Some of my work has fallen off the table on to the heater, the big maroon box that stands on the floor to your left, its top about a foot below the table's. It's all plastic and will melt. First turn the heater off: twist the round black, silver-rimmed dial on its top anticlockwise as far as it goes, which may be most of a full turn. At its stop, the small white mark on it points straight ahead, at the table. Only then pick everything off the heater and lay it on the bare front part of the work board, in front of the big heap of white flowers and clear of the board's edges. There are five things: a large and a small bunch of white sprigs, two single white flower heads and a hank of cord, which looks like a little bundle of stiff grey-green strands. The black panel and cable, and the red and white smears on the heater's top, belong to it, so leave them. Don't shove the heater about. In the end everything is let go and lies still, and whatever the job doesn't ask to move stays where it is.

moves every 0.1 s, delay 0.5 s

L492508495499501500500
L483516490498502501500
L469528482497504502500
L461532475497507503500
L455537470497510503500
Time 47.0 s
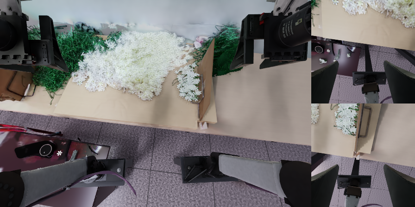C566 R568562309498588548600499506087 L431561303497588548600501504087

L454540470497513504500
L453543470497515504500
L452543471497516504500
L451543471497516504500
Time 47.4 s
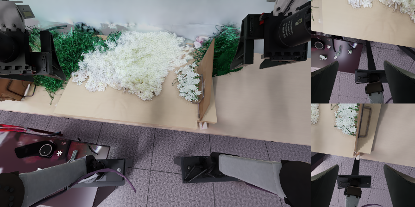C566 R568562309498588548600499506087 L421571298496591541600502506087

L450545473496516504500
L450550473494516502500
L450551473494515502500
L449550472494515502500
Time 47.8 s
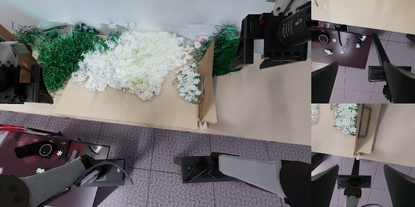C566 R568562309498588548600499506087 L403587287497594534600503501087

L449550471494514502500
L448551470493514502500
L448551469492514502500
L448553470492513502500
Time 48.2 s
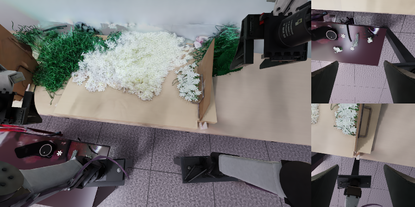C566 R568562309498588548600499506087 L386603276498596528599505491087

L445552473492513503500
L443551478493512504500
L444553481493512504500
L448558486493511504500
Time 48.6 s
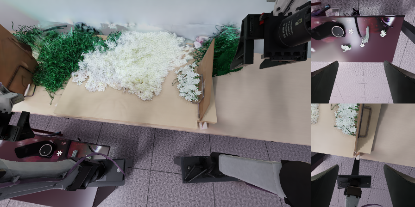C566 R568562309498588548600499506087 L369621267500598522598504481087

L451561490493511504500
L456564495493510503500
L459566498494509503500
L464565502494508503500
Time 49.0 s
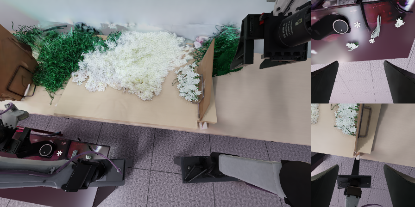C566 R568562309498588548600499506087 L352642259502599515596502472087

L468563506495508502500
L475550507496506502500
L479538507497505503500
L483524508498504503500
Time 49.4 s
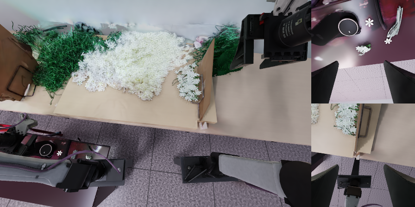C566 R568562309498588548600499506087 L339665257502600508593502462087

L485518510498504503500
L489510509499503503500
L494506506499503502500
L495502505
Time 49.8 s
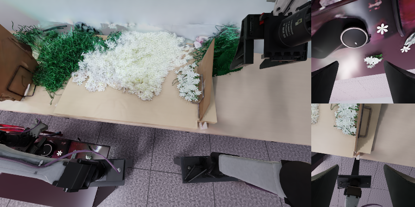C566 R568562309498588548600499506087 L332685257503600503591499458087

L495502505
L495502505
L495502505
L496502504
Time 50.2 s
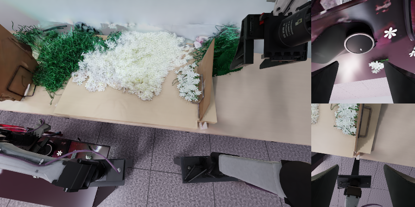C566 R568562309498588548600499506087 L330689259501600502590500456087

L498502502
hold
hold
hold
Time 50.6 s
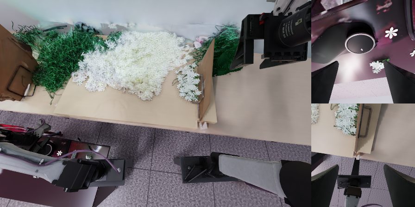C566 R568562309498588548600499506087 L329689259500600502589501455087

hold
hold
hold
L498509496
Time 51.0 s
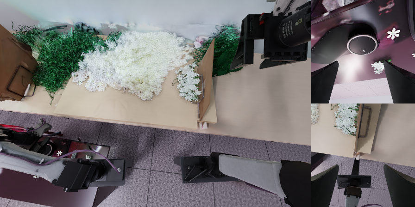C566 R568562309498588548600499506087 L328689260500600502589501454087

L496519493500499501500
L497529489
L499535486500499500500
L499531488
L499524488
L498516491
L496511494
L497505494
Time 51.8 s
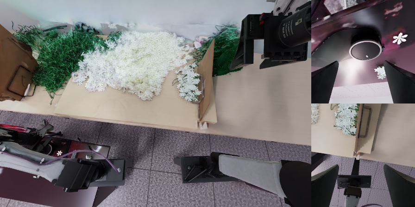C566 R568562309498588548600499506087 L327698260498600502588503453087

L498502494
L498500494
L498500494
L499500493
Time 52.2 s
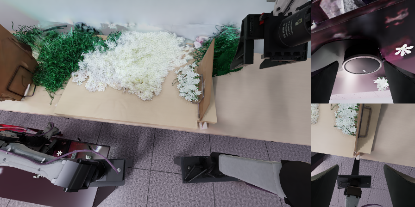C566 R568562309498588548600499506087 L327705258498600502588503453087

L500501493
L500501494
L501501496
hold
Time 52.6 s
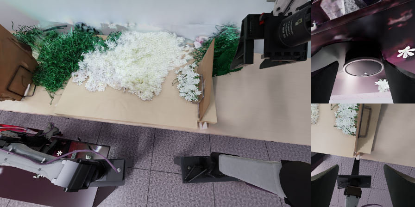C566 R568562309498588548600499506087 L327706259498600502588503453087

hold
hold
L501500500500500499460
L501500500500500499460
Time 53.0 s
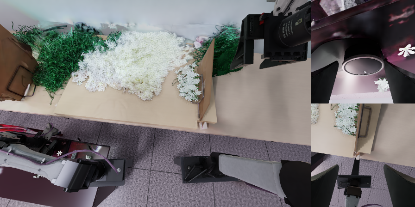C566 R568562309498588548600499506087 L327706257498600502589503454087

L500500501500501500460
L498499502501501501460
L498499502501501501460
L499499502501501501460
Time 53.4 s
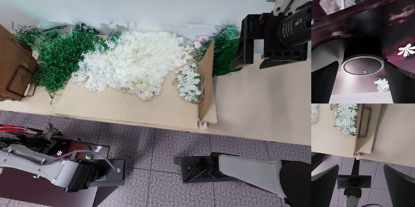C566 R568562309498588548600499506087 L327706257498600502589502454070

L499499502
hold
hold
hold
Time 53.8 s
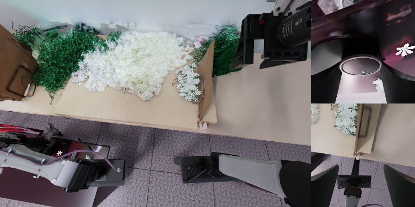C566 R568562309498588548600499506087 L327706257499600502589502454068

L499499502
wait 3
L499499502501488500490
L499499501502475500490
L498499502503454500490
L498499502503440499490
L498499502503431499490
L498499502503427500490
L498499502504425501490
L498499502504422501490
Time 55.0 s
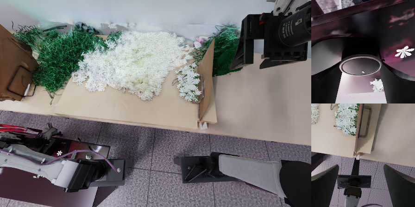C566 R568562309498588548600499506087 L327706257499600502596501471068

L498499502503421500490
L498499502503421499490
L498499502503421499490
L498499502502421499490
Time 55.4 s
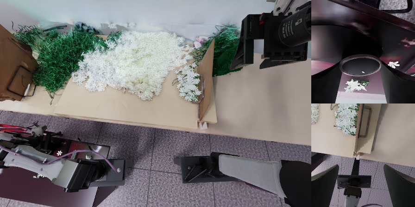C566 R568562309498588548600499506087 L327706257500600502593499537068

L498499502502421499490
L498499502503421498490
L499500501503420498490
L499500502504420497490
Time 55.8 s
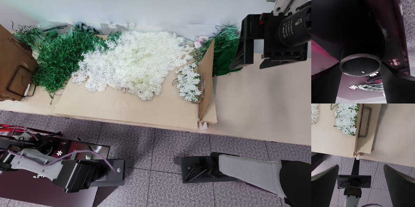C566 R568562309498588548600499506087 L328706257499600503543497590068

L499499502504420497490
L499499502505420497490
L500500502505435498490
L500499502504451498490
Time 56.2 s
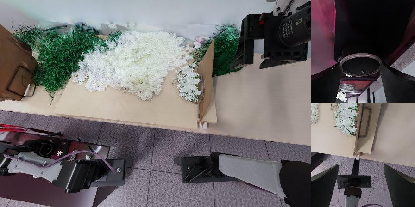C566 R568562309498588548600499506087 L328706257498600502470497595068

L500499502504463498490
L500499502503469499490
L500499502503472499490
L500499502502474499490
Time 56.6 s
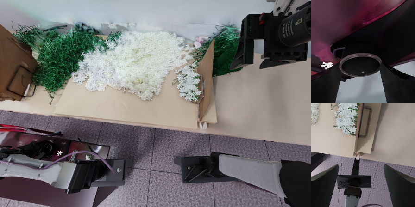C566 R568562309498588548600499506087 L328706257497600501414497551069

L500499502502475499490
L500499502502475500490
L500500500500500500490
L500500500500500500490
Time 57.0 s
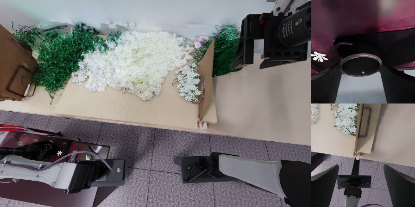C566 R568562309498588548600499506087 L327706257498600502402498521069

hold
hold
hold
L499499501500499500519
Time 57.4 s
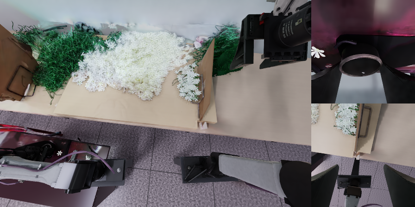C566 R568562309498588548600499506087 L327706257498600503400497509069

L499499501500499500519
L499499501500500500517
hold
L499487501
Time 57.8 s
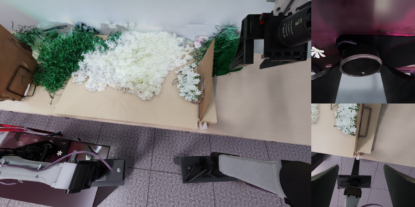C566 R568562309498588548600499506087 L328706257498600503401498510069

L501476500
L507464498
L508451496500501501500
L521452489499504501500
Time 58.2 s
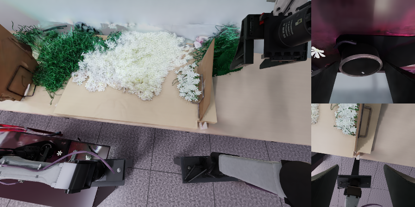C566 R568562309498588548600499506087 L327706257498600503401497510086

L539465482499507500500
L553483474498508500500
L565490469498510498500
L563490469498510498500
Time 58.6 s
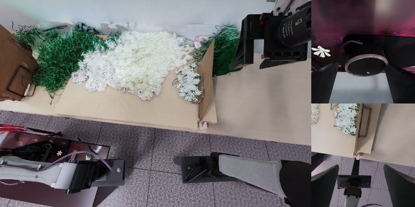C566 R568562309498588548600499506087 L330703257498600503400498509087

L556487471498511500500
L540485477498510502500
L530486482497509501500
L518487486497507502500
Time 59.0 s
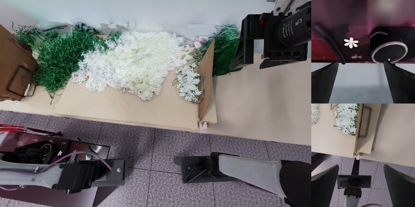C566 R568562309498588548600499506087 L348699250501600503401501514087

L512487487497506503500
L503487489497504503500
L497487492497503503500
L493487494498502503500
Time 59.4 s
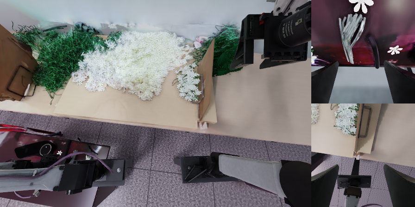C566 R568562309498588548600499506087 L367699243505600503402504522087

L493487494498501503500
L493487495498501503500
L493487495498501503500
L494490495498501503500
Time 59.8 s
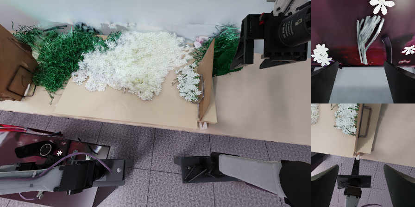C566 R568562309498588548600499506087 L372698241505600502403505526087

L498494496
L502499498
hold
hold
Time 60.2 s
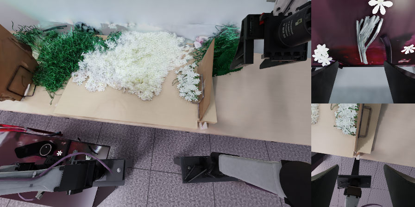C566 R568562309498588548600499506087 L370697241503600502404503526087

hold
L501511504500504500463
L502521507500508500463
L504533507500508499479
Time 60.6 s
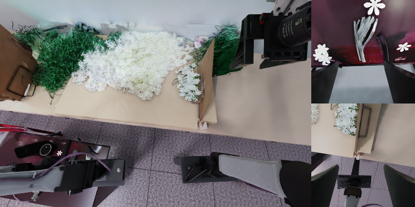C566 R568562309498588548600499506087 L370695240502600501404502527087

L510543507500507497500
L514540507500505496500
L512534506500503496500
L508526505500502497500
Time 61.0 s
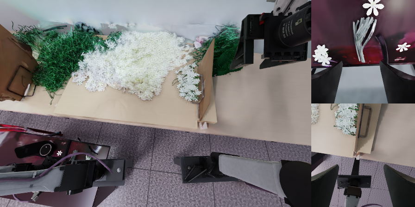C566 R568562309498588548600499506087 L368696240499600500404499529051

L506522504
L508518504500502497500
L509515505500502497500
L509513505500502497500
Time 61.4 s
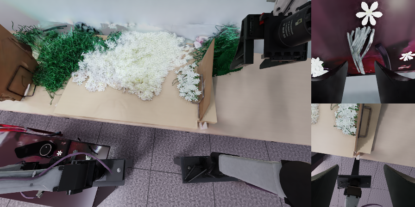C566 R568562309498588548600499506087 L369705240500600500406500533051

L510512505500502497500
L510513505500502497500
L510513504500502497500
L509510504
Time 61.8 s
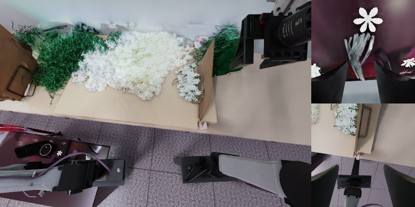C566 R568562309498588548600499506087 L368708240500600500406500533051

L505505502
L503504501
L503504501
L503501501500500499460
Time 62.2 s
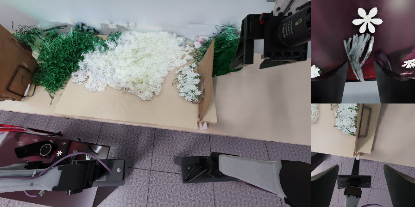C566 R568562309498588548600499506087 L369710241501600500406501534051

L503499501500500499460
L504499501500500499467
L504499501500500499487
L503499501500500499487
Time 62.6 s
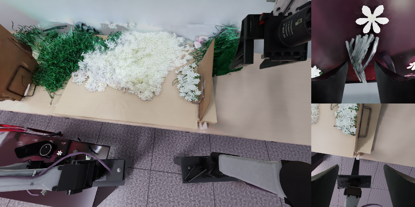C566 R568562309498588548600499506087 L370710241502600500406502535050

L503499501500500499487
L503499501
L503499501
L503499500
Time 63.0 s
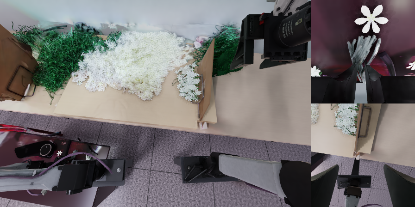C566 R568562309498588548600499506087 L370710241502600500406501535013

L502499500
hold
hold
hold
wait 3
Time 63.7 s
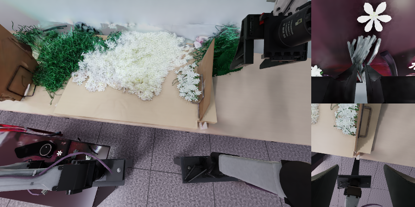C566 R568562309498588548600499506087 L371710242502600500406502535013

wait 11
L499486500
L499474500
L498452501
L494437503500501503490
L508432511500507504490
L522435518500512504490
L542443525500518501490
L550449528500520500490
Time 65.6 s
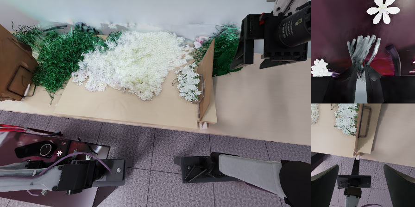C566 R568562309498588548600499506087 L373703242505600500406505535013

L551452529500522501490
L550453529500522501490
L549453528501521502490
L549453528501521502490
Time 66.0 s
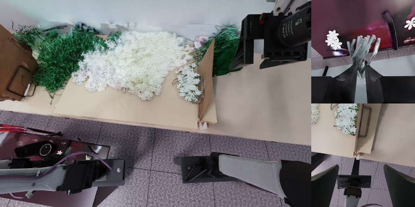C566 R568562309498588548600499506087 L380680246502600500410502544013

L550454529501520502490
L549455531501519502490
L549457533501518502490
L549459534501516501490
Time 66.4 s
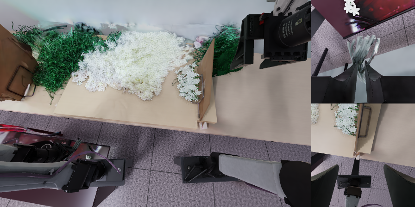C566 R568562309498588548600499506087 L400662256503600499424503565013

L550461538501515501490
L547461545503515502490
L548463551504514502490
L551466551503513501490
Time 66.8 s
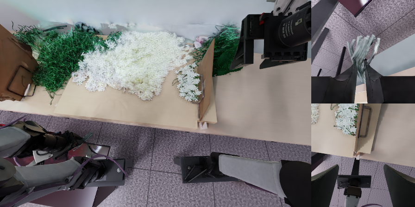C566 R568562309498588548600499506087 L419646265502600498447503585013

L554473554502513501490
L557481555501513500490
L558487555500514500490
L558490554499515500490
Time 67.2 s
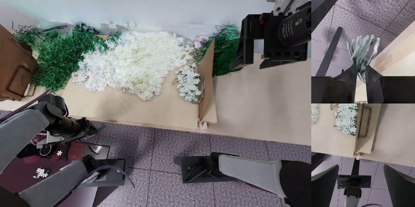C566 R568562309498588548600499506087 L438633276501600496472504596013

L550501548499513500490
L542510541499511500490
L526523526499507500490
L516531518500504500490
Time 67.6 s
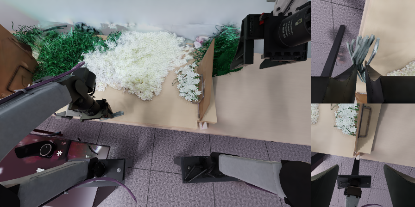C566 R568562309498588548600499506087 L458625293499600498495502600013

L507530510
L502529502
L500525496496500500490
L500522496496500500490
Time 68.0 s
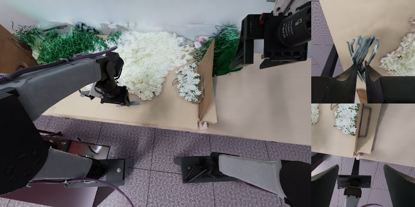C566 R568562309498588548600499506087 L472627306499600498511503599013

L500517497496500500490
L500513498497500500490
L501511498
L501510499
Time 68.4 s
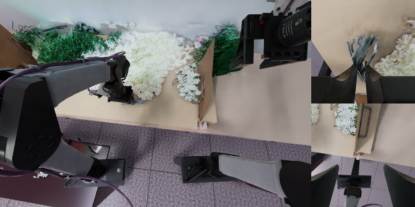C566 R568562309498588548600499506087 L474633309500600500512500599013

L501510499
L501509499
L501508498
L501504499
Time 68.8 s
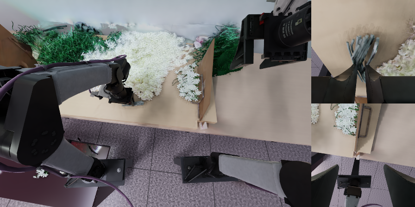C566 R568562309498588548600499506087 L474635308499600499512501599013

L501502499
hold
hold
hold
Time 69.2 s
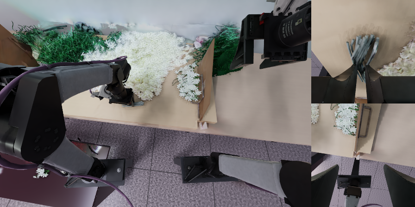C566 R568562309498588548600499506087 L474637308499600498512502599013

L501500500499500500540
L501500500500500500540
L500498500500500500540
L500496501500500500536
L500484501500500500531
L500473502501500500514
